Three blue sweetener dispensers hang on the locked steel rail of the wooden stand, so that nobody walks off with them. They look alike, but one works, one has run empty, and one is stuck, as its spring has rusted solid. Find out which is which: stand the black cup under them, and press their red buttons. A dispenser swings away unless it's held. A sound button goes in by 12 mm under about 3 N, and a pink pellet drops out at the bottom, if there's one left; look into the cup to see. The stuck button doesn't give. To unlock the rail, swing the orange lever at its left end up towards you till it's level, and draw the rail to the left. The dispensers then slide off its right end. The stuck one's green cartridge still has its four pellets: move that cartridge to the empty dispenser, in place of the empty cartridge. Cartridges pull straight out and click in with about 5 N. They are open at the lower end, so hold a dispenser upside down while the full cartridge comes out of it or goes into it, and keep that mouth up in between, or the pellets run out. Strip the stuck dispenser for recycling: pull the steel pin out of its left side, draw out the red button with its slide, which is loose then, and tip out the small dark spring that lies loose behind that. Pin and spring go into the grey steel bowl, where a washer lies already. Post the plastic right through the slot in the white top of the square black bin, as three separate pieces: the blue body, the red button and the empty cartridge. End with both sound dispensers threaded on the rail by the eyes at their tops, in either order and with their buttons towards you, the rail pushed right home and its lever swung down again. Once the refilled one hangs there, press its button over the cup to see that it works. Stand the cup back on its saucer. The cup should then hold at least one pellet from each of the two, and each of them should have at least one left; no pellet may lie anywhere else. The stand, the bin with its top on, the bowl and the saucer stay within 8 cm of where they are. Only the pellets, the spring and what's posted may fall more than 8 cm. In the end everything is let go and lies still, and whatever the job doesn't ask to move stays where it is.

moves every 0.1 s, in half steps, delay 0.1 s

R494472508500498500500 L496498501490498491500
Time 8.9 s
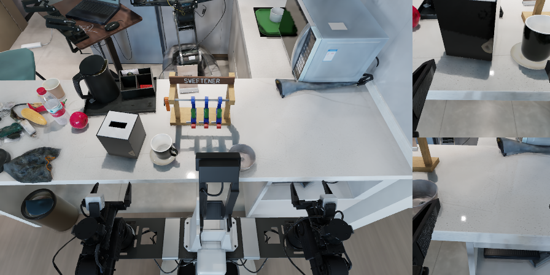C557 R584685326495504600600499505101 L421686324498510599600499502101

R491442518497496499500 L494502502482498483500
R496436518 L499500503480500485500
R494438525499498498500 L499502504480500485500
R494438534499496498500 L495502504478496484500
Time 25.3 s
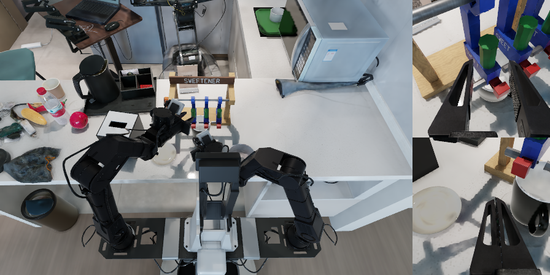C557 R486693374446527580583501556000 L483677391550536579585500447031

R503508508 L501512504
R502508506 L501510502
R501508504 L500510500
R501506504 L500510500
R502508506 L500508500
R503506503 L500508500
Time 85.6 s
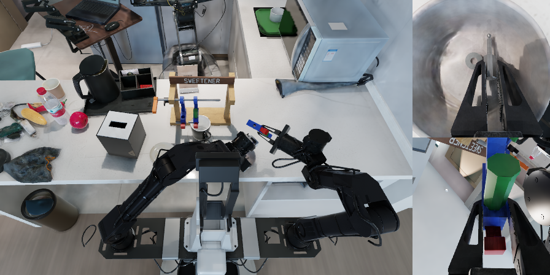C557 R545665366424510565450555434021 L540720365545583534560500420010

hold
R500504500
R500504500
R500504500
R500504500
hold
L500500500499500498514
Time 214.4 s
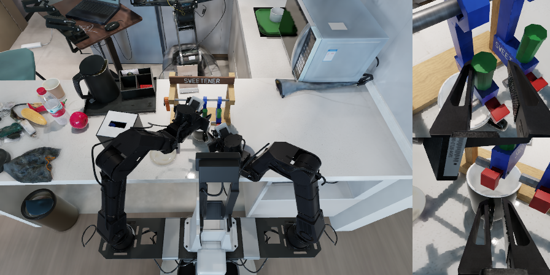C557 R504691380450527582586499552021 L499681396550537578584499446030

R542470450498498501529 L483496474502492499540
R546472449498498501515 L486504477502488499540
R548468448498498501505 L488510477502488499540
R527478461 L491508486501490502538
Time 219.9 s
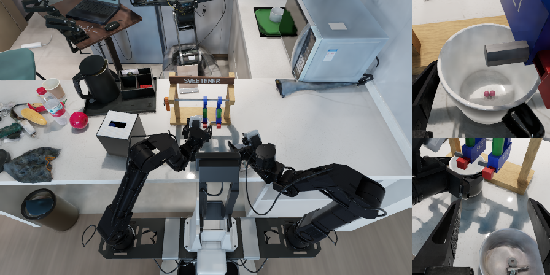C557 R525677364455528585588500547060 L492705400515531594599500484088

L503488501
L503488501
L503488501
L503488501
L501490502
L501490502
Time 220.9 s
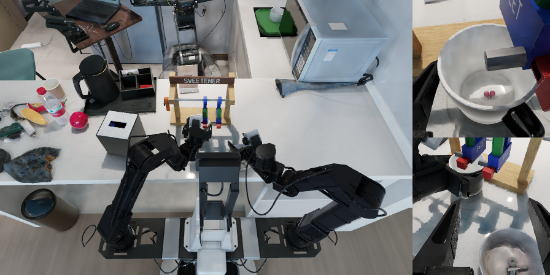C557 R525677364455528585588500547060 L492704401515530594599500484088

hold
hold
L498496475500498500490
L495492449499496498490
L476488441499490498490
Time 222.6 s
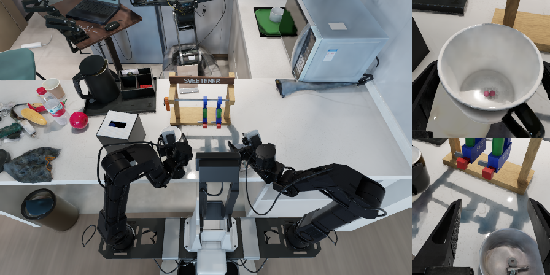C557 R525677364455528585588500547060 L463698380478529593597498524088

L448498471497484503490
L469500483497490503490
L475506487499492503490
L472512486499490503490
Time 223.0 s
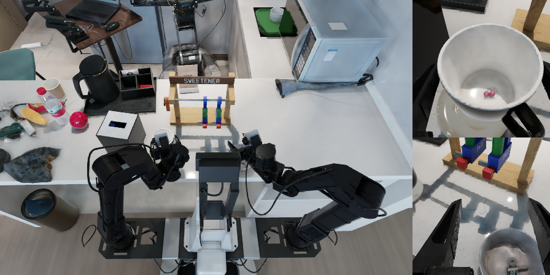C557 R525677364455528585588500547060 L456697376471529591595497531088

L472516484499490503490
L482520489497494505490
L492522494
L494526496
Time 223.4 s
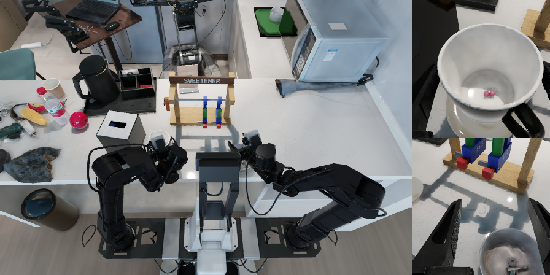C557 R525677364455528585588500547060 L452698374467529590593496536088

L494528496496498506490
L492528496497498505490
L492526496
L492522494496498506490
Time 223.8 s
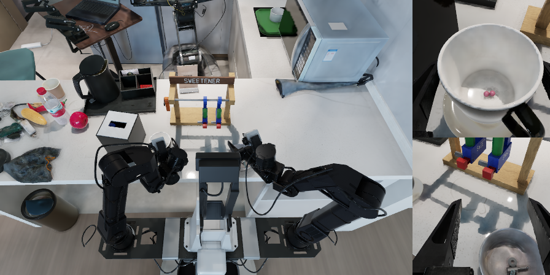C557 R525677364455528585588500547060 L453701374467528590593495536088

L494516496496498506490
L494510496
L495508497
L495508497
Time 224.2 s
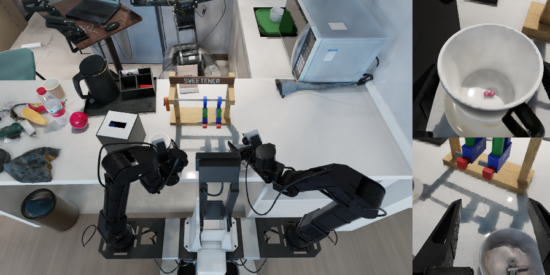C557 R525677364455528585588500547060 L452703374466529590593497536088

L495508497
L497506497
L497504497
L497504499
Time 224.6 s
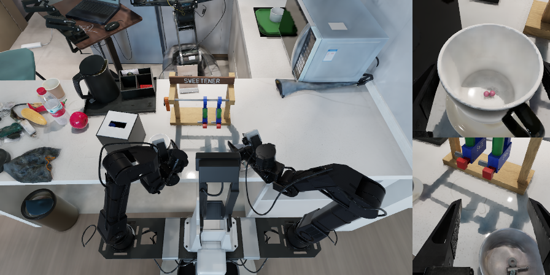C557 R525677364455528585588500547060 L452703374465529589593498537088

hold
hold
hold
hold
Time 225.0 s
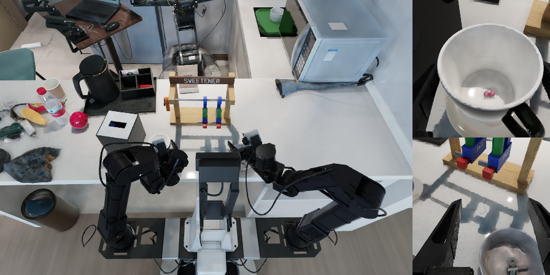C557 R525677364455528585588500547060 L452703374465529589593498537088

L500504500
L500506500
L500506500
L500504500
hold
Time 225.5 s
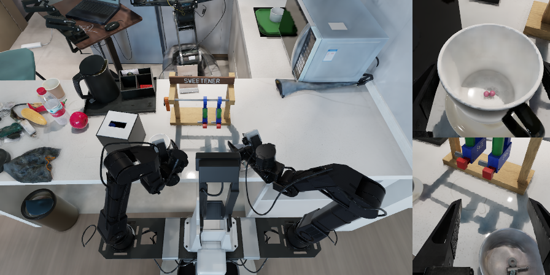C557 R525677364455528585588500547060 L452703374465528589593497537088

L499504498
L499504498
L500504500
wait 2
L499502498498500501514
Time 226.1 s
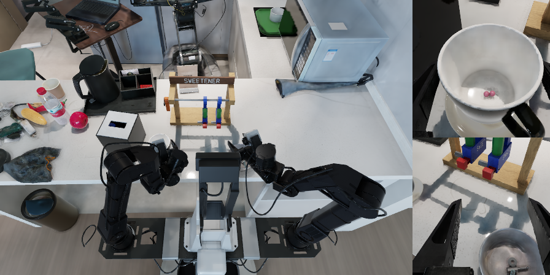C557 R525677364455528585588500547060 L452703374465528589593497537088

L499502498498500501514
L500502500498500501511
hold
hold
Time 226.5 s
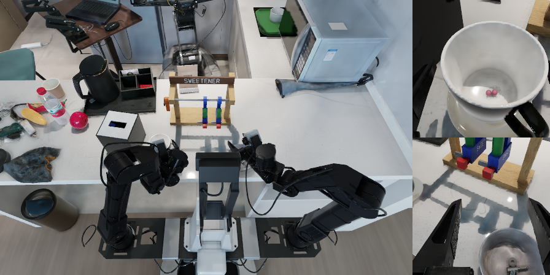C557 R525677364455528585588500547060 L451704374465529589593499537100

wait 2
L502470499492502496500
L502440499485502494500
L503412503483500487500
L503410503477498482500
L501438504487498487500
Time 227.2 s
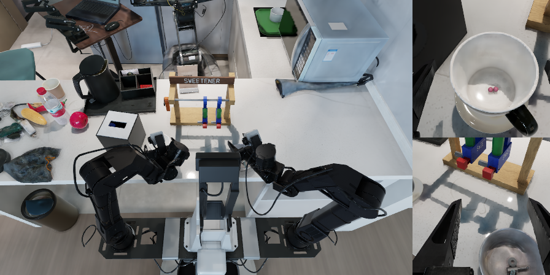C557 R525677364455528585588500547060 L451697373466543584593502536100

L500464506500500494500
L500492500
hold
hold
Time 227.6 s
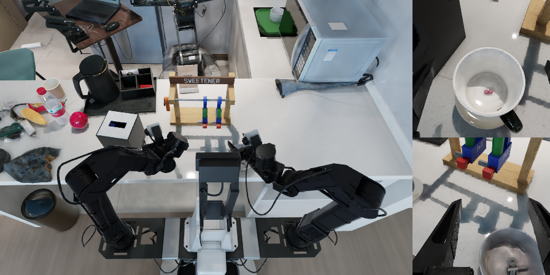C557 R525677364455528585588500547060 L452690374468547583593499537100

hold
hold
hold
hold
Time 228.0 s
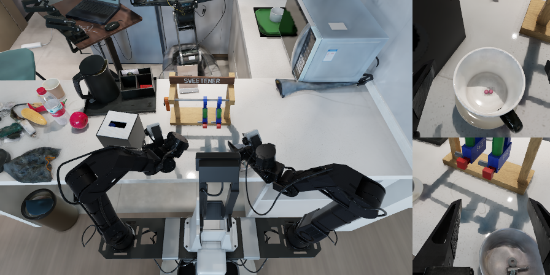C557 R525677364455528585588500547060 L452690374468547583593499537100

hold
hold
hold
hold
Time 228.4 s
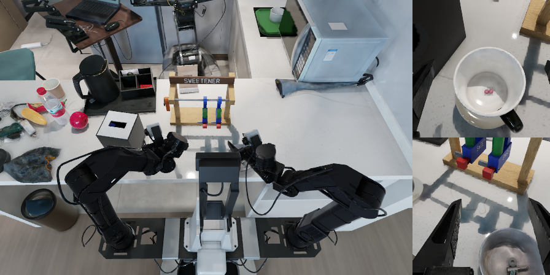C557 R525677364455528585588500547060 L451690374468547582593499537100

hold
hold
hold
hold
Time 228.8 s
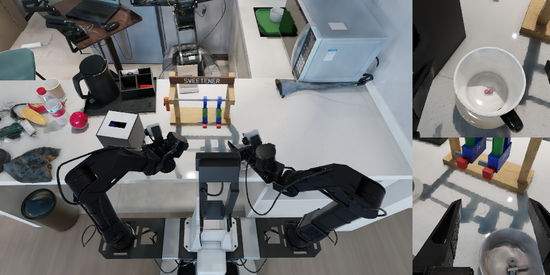C557 R525677364455528585588500547060 L451690374468547582593499537100

done
